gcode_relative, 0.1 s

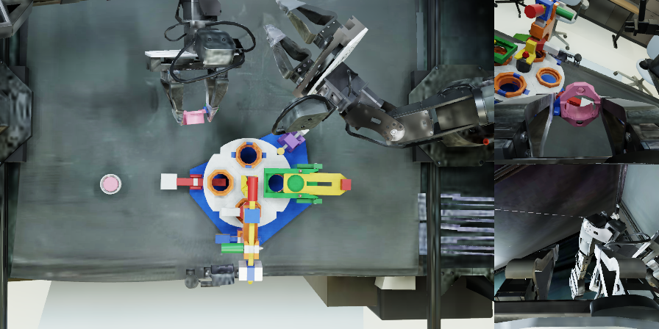R 96 -72 284, 68 73 -7, -35 24 -91, 48. L -13 49 154, -93 1 -36, -14 92 38, 43. Camera -122 0 852, 3 -6 -100, 0 -100 6

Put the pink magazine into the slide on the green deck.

T1 G91 G1 X-11.1 Y7.9 Z-2.4 A0.1 B-1.2 C3.1 S54.8
T2 G91 G1 X5.5 Y-4.2 Z9.1 A-1.8 B2.9 C0.9 S0.0
